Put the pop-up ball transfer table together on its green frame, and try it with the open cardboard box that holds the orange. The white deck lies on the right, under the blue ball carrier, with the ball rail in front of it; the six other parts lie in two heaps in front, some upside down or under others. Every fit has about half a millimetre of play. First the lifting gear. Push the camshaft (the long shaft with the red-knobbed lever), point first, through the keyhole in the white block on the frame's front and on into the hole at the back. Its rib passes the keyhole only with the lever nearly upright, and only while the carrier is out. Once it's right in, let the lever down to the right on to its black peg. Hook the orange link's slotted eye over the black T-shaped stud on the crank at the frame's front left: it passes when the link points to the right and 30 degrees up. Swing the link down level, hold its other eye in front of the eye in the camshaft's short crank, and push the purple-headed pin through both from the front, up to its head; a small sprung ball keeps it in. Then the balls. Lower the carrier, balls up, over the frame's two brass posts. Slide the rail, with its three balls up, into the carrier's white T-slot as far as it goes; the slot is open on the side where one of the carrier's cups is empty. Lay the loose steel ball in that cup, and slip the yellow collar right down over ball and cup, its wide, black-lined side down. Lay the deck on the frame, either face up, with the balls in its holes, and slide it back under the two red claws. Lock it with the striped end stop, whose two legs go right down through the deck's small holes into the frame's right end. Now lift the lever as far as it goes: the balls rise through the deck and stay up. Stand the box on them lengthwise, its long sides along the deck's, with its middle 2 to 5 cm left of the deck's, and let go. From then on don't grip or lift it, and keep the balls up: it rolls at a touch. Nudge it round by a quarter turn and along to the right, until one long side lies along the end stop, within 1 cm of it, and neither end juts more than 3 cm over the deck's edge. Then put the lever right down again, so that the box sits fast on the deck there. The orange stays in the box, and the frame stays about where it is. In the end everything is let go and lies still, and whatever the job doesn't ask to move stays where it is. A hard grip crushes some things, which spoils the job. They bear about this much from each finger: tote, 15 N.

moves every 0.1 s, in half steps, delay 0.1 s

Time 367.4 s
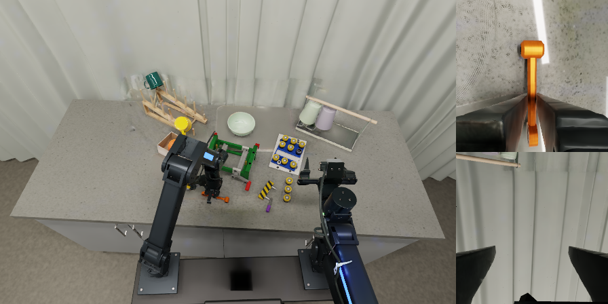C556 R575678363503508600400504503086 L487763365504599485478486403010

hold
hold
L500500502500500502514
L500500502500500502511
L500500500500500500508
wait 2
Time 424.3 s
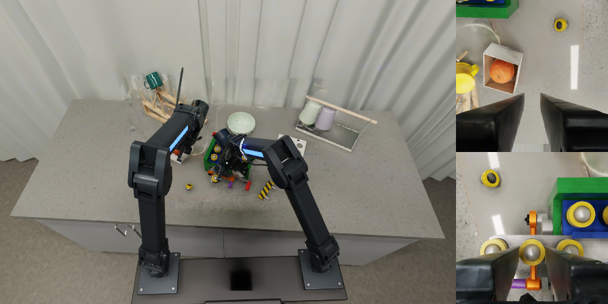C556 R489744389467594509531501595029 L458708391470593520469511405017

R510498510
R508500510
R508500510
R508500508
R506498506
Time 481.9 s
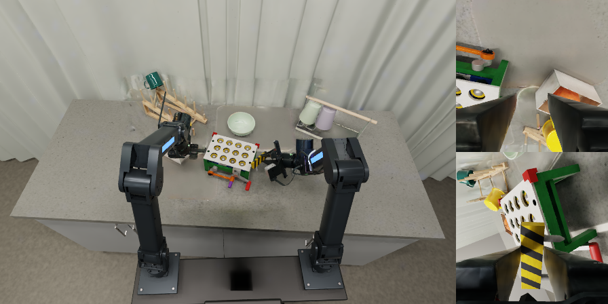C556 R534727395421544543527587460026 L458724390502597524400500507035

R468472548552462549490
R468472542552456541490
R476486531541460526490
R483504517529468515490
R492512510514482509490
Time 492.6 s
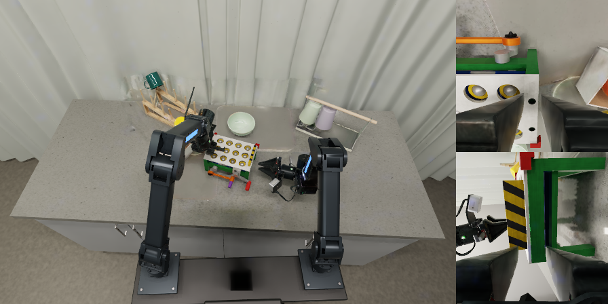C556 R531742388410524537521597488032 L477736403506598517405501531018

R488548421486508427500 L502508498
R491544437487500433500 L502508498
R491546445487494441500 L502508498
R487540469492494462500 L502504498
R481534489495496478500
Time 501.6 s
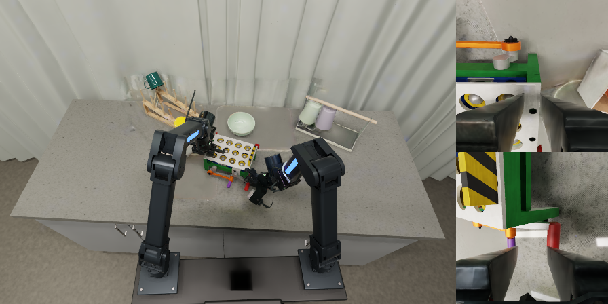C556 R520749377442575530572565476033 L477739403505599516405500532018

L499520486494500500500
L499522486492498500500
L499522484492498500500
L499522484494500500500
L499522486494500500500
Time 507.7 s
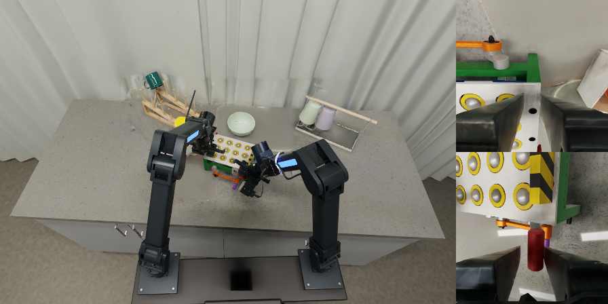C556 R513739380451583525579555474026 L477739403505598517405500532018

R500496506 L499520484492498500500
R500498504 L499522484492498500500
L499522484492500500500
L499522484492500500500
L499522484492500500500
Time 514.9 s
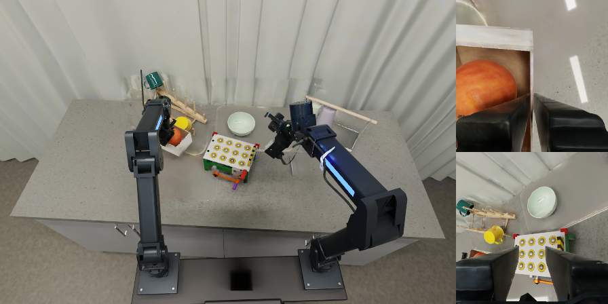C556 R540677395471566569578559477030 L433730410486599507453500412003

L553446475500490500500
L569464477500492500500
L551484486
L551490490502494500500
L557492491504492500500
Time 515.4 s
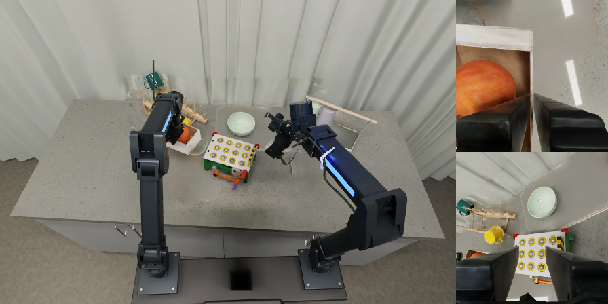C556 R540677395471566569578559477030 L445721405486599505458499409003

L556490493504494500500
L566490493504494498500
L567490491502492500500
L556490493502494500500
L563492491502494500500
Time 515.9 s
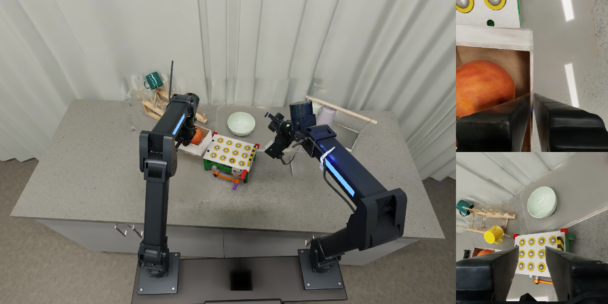C556 R540677395471566569578559477030 L461720403486599506460500409003

L565496489502492500500
L557496491502492500500
L561496489502494502500
L563496489500492502500
L555498491500494502500
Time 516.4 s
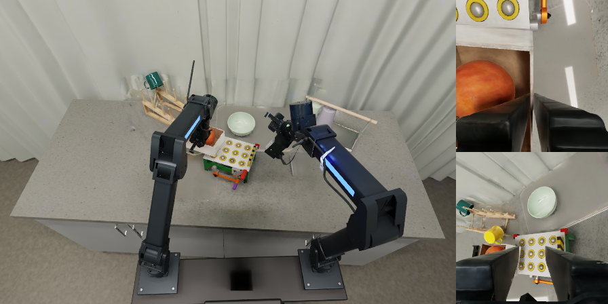C556 R540677395471566569578559477030 L473720401486599506463500407003

L555500489
L545500490502494502500
L542500492502494502500
L534498494
L524504495
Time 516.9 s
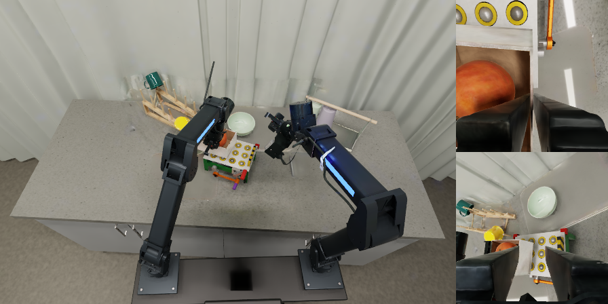C556 R540677395471566569578559477030 L485721400485599506464500407003

L516508495
L514510497500496502500
L514508499
L512506499
L506508498
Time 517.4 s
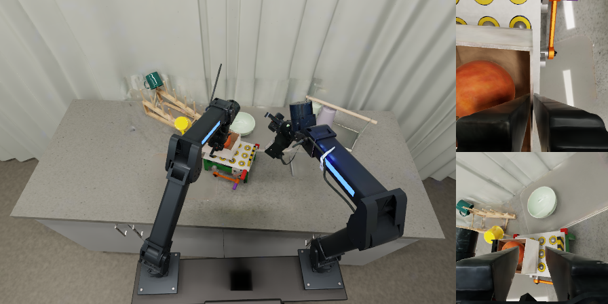C556 R540677395471566569578559477030 L489723399485599505466500406003

L502510498
L500510500
L500504500
hold
hold
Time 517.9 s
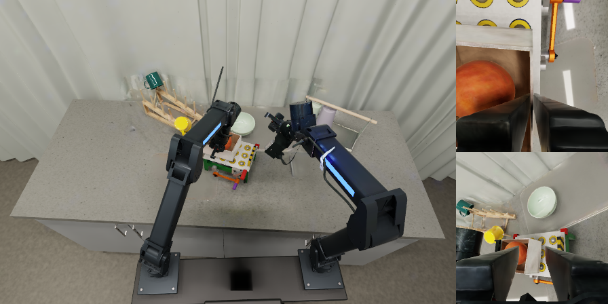C556 R540677395471566569578559477030 L490725399485599505466500406003

hold
hold
hold
hold
hold
hold
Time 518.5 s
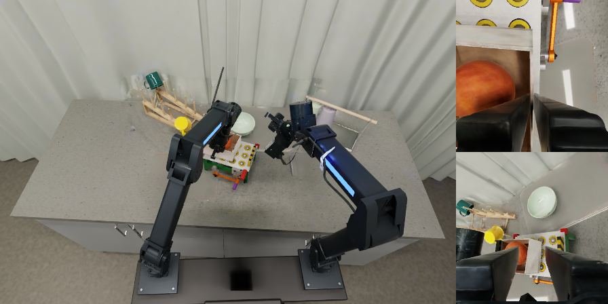C556 R540677395471566569578559477030 L490725398484599505466500406003

hold
L502502502502498500500
L502504502
L502510502502498498500
L502514502502498496500
L502510502
L502506504
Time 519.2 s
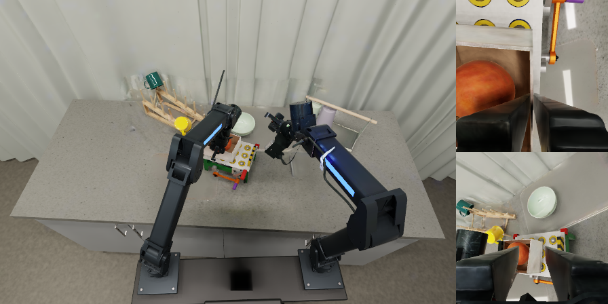C556 R540677395471566569578559477030 L490728398484599506467501405003

L502506502
L502506500
L502504500
hold
hold
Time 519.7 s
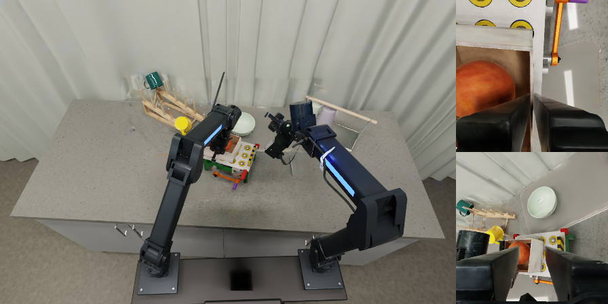C556 R540677395471566569578559477030 L490729399484599507468502405003

hold
hold
L500502500500498498515
L500502500500498498515
L498500500500500500510
hold
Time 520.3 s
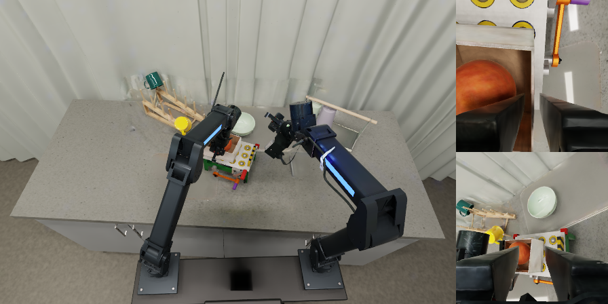C556 R540677395471566569578559477030 L490729399485599507468502405017

hold
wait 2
L502480498
L506460496
L508444494
L510442490
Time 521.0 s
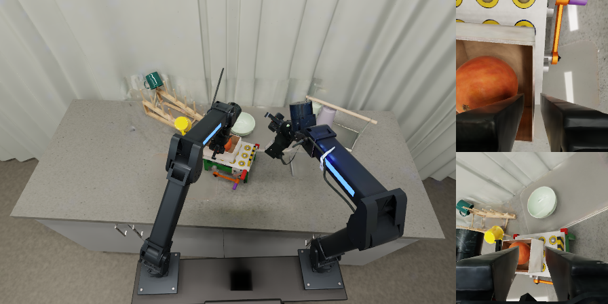C556 R540677395471566569578559477030 L491723399486599508468503405017

L508466492
L504488494
L502502496
L502502498
L502504498
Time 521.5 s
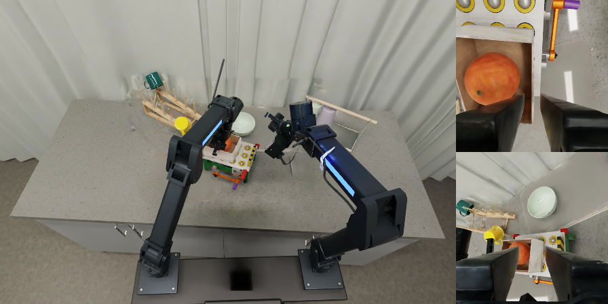C556 R540677395471566569578559477030 L492718398486599507468502405017

L502504498
L502504498
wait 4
L496498504500510502500
L492494506498520502500
L481488511496542500500
L471484515492558498500
L467478518492572498500
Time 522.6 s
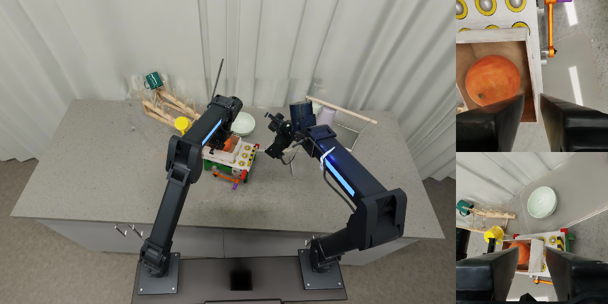C556 R540677395471566569578559477030 L490717399486599507453500412017

L471472521494578496500
L473472519496582496500
L471474519496582496500
L471484521498582496500
L473494521500584496500
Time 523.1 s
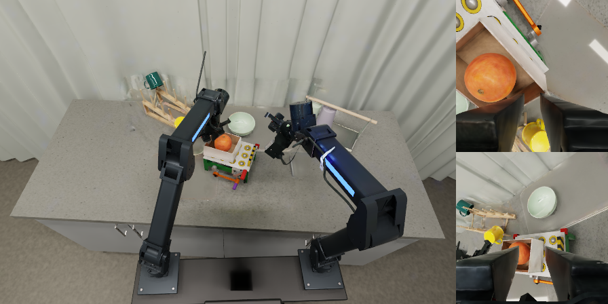C556 R540677395471566569578559477030 L481713403493599508410497457017

L475502523502584496500
L475506525504584496500
L475508525506582496500
L475508525508582496500
L481512523510572496500
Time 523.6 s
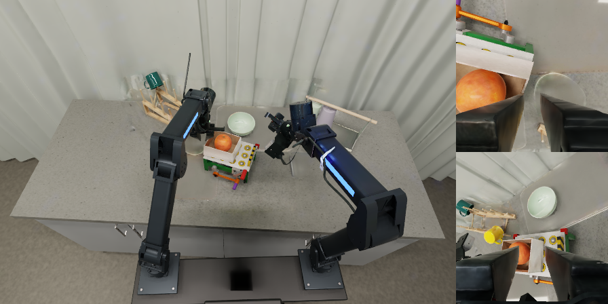C556 R540677395471566569578559477030 L474716407499600509401498512017

L487518521510562496500
L495526518508540496500
L501532514506522494500
L510526508504510494500
L514520505504504494500
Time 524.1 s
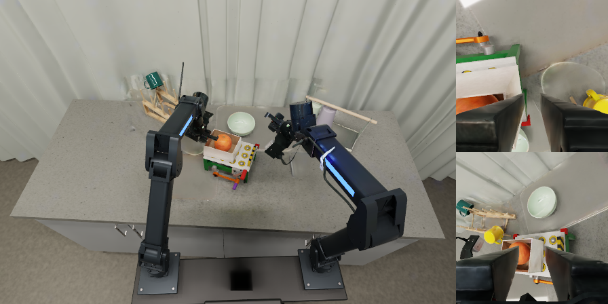C556 R540677395471566569578559477030 L470723409502599512410497543017

L522510495502492492500
L529502487502482492500
L531492481502470490500
L529488477503460488500
L529492475503456488500
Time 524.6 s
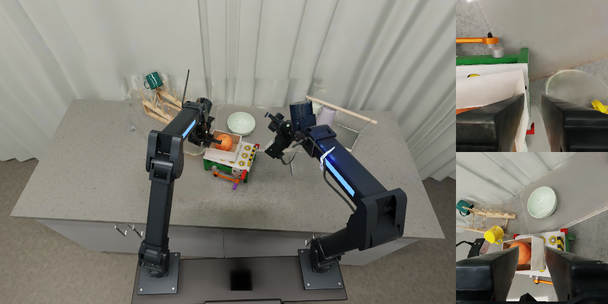C556 R540677395471566569578559477030 L474727405503599511405499532017

L531492477503456488500
L535492480503458488500
L535492480503458488500
L537492482502458490500
L537492484500458490500
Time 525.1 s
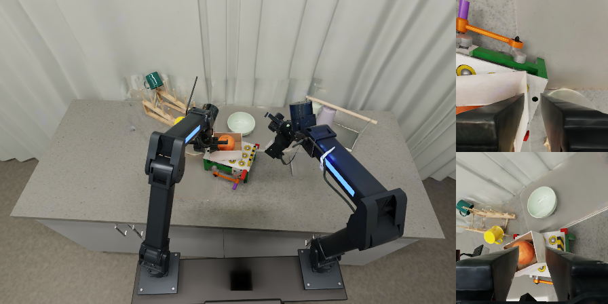C556 R540677395471566569578559477030 L481727397504599512400504497017

L539492486500458490500
L539492486500458490500
L541492488502458490500
L541492490502458490500
L540492494502456490500
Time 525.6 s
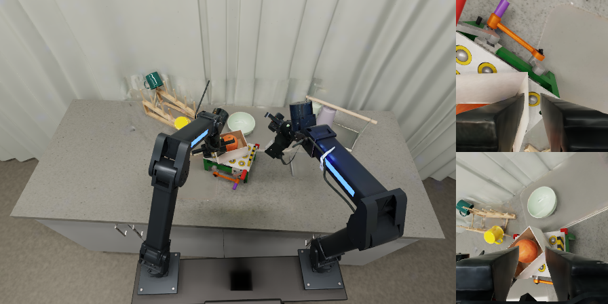C556 R540677395471566569578559477030 L489727392504599512406508466017

L540492494500454490500
L542492496500452490500
L542492498500452490500
L538498500498454492500
L536500502498458494500
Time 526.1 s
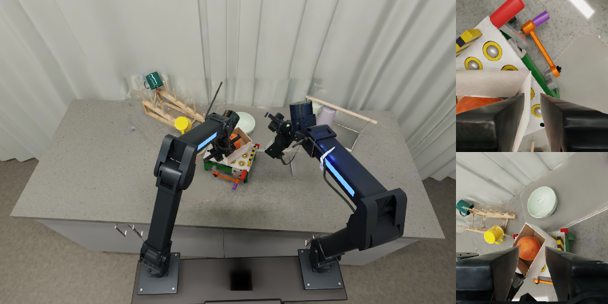C556 R540677395471566569578559477030 L497726391505599513422512439017

L528498503498468494500
L520498501500478496500
L508496502500488498500
L504498502
hold
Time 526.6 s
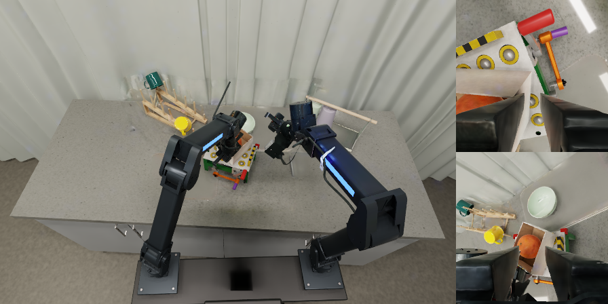C556 R540677395471566569578559477030 L502726391505599513435513425017

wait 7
L498494498
L496488496
L494472496502496498500
L492456496502494496500
L489454515504476492500
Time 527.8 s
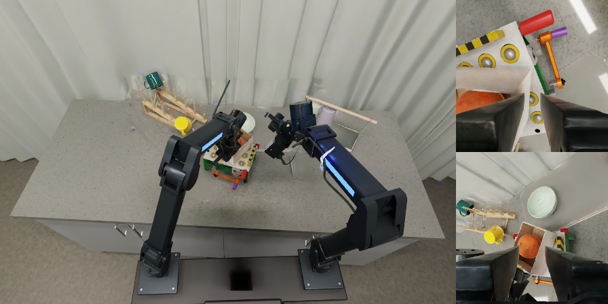C556 R540677395471566569578559477030 L502722391506599514437515424017

L486460531507462486500
L484472549509444478500
L483480559511432473500
L485486567512428469500
L487488569512426467500
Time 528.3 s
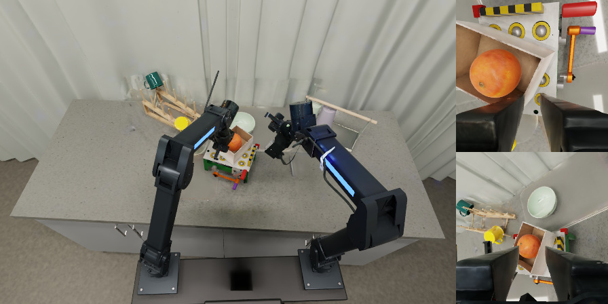C556 R540677395471566569578559477030 L498717400510597524471526408017

L487492569512428465500
L487498567510428462500
L487498567508430460500
L485500565508432460500
L489510554506444466500
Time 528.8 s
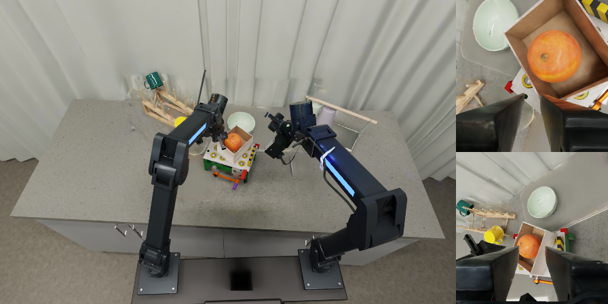C556 R540677395471566569578559477030 L494716416516590540532534411017

L494516544505456472500
L499532524503476482500
L500540510500488490500
L504532500500496494500
L508520496
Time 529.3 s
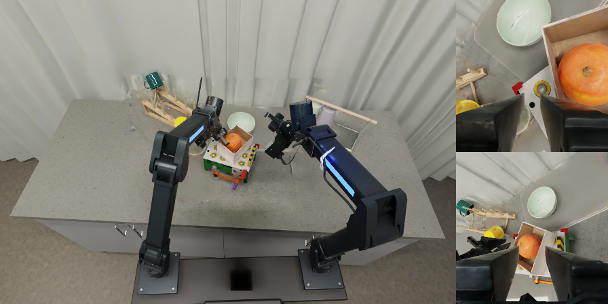C556 R540677395471566569578559477030 L492722423517587547557530424017

L512508491500496494500
L517502485498492492500
L517498479497486488500
L515494479497482486500
L515496479497478484500
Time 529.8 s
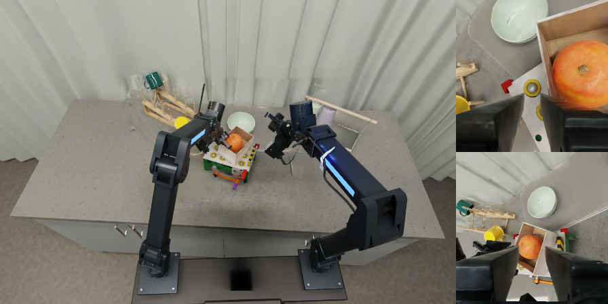C556 R540677395471566569578559477030 L493724420517587547564526428017

L515496479497478484500
L517496477495478484500
L517496477495478484500
L517496479495478484500
L517496481495478484500
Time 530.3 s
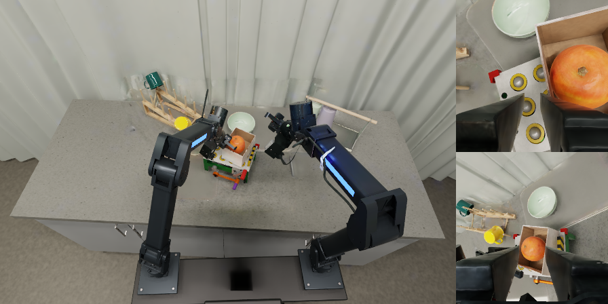C556 R540677395471566569578559477030 L496725415517587547578517440018

L515496485497482488500
L513496489498486490500
L508496492498492492500
L506494496500498494500
L506494498
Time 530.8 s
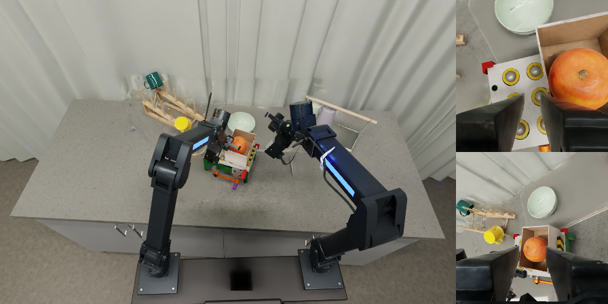C556 R540677395471566569578559477030 L497725413516587547586511450018

L506494498
L506496498
L504496498
L504498498
hold
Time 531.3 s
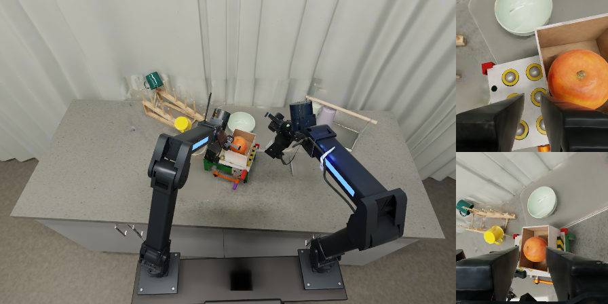C556 R540677395471566569578559477030 L498724412517586547586510450018

hold
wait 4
R492516494496498500500 L496494502
R487530489494496502500 L490488504
R477552481488492503500 L488478503
R471564479486488505500 L488472505
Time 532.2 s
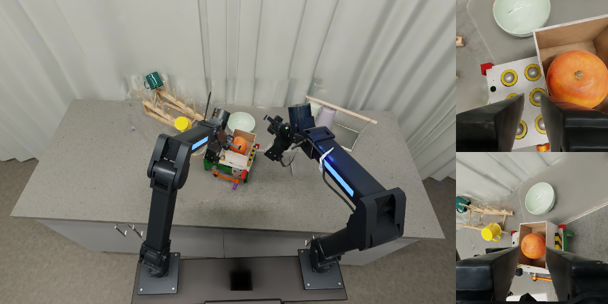C556 R539682393469569566578558476030 L497723412519586547586509449018

R469568476484488505500 L490470506
R467566476486488505500 L492476504
R467566476486488505500 L490484502
R465568474484488505500 L492486500
R475550481488492503500 L492490502
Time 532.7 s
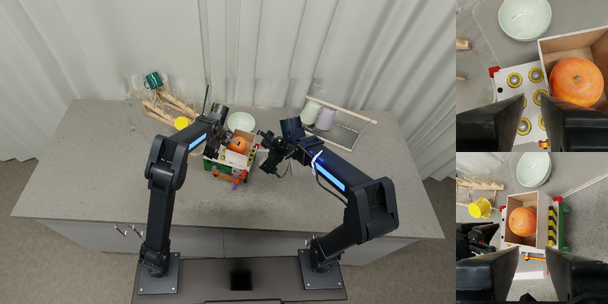C556 R533698388463575554579557476030 L497718413519586547586509449018

R475548481488492505500 L494494504
R471558481488490505500 L494498502
R467570472484488505500 L494498502
R475550479488490503500 L494500502
R475548481488492505500 L492500502
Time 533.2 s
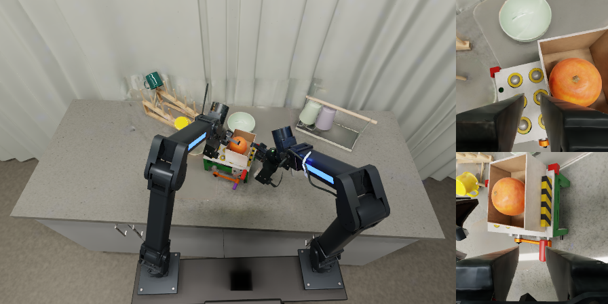C556 R528711382458580543579555475030 L497717413519586547586509449018

R471558479486490505500 L494498502
R467572472482490505500 L496498502
R475550479486492503500
R475548485490494504500
R469558486488494503500
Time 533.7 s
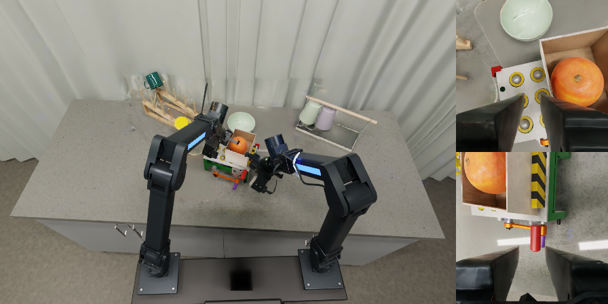C556 R523724378454583532580555475030 L496717413518586547586509449018

R473554487490494504500
R474542497494496504500
R474536507
R474538507
R476534509
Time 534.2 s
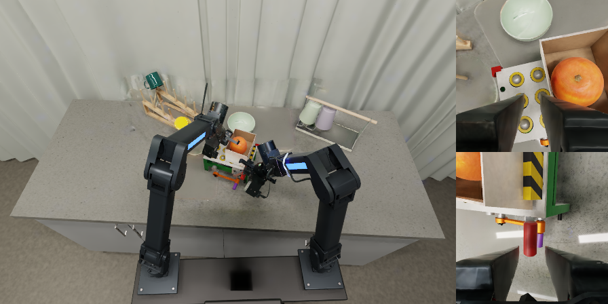C556 R517736377452584527580554474030 L496717413518586547586509449018

R482526507500500504500
R488522505
R498518500503500514496
R506520494505500524500
R512524493506500532495
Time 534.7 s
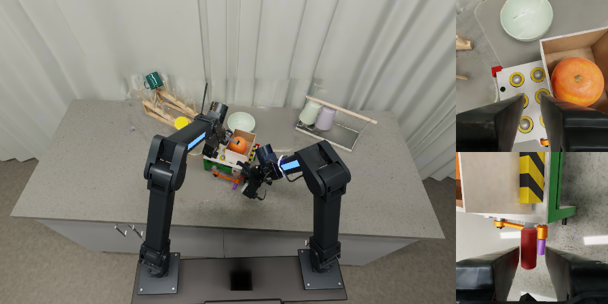C556 R516741378446579529576561476027 L496717413518586547586510449018

R512526495510500533500
R512528495511500531500
R512532495509500524500
R510532496505500518500
R506534496503500514500
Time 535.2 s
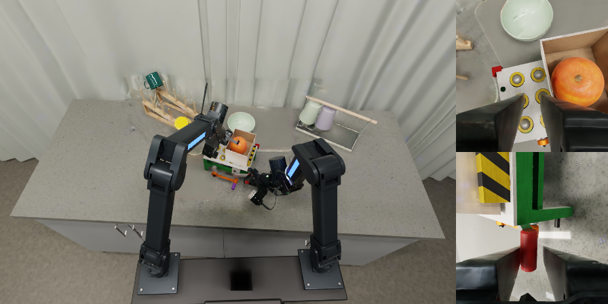C556 R519747378431564534562576480024 L496717413518586547586510449018

R502534496502500508500
R500536496
R498534498498498498500
R496532498496498494500
R496524498496498492500
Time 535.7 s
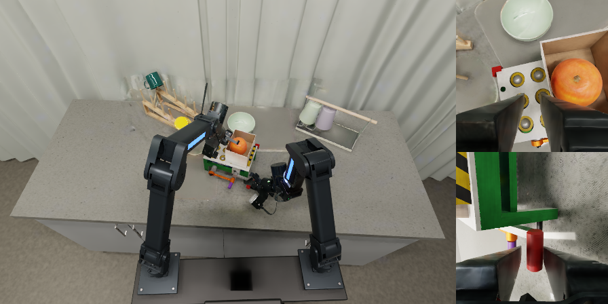C556 R519756378430563534560578480024 L496717413518586547586510449018

R496522496496500492500
R496520496496500492500
R496520496496498492500
R496520496496498492500
R498516496
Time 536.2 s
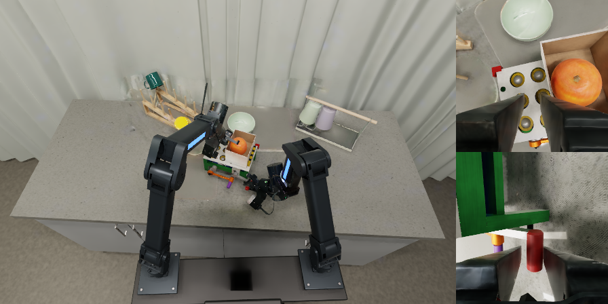C556 R519759378434567533564574479024 L496717413518586547586510449018

R498516494496500496500
R498518494496500494500
R498514494496500494500
R500512492
R502508492
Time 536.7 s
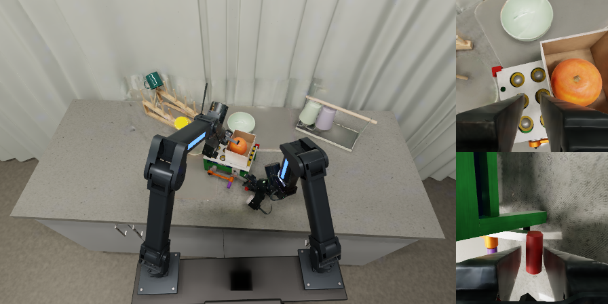C556 R518761378436569533566572479024 L496717413518586547586510449018

R500508492
R500508492
R500506492
R502506494
R502504494
R500504496
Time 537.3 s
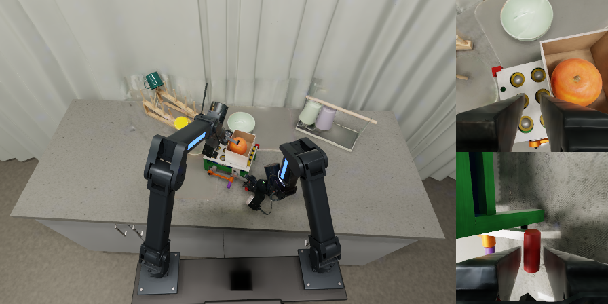C556 R518762378436570532567571478024 L496717413518586547586510449018

hold
hold
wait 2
R504496498
R508492496
R518480493500500500505
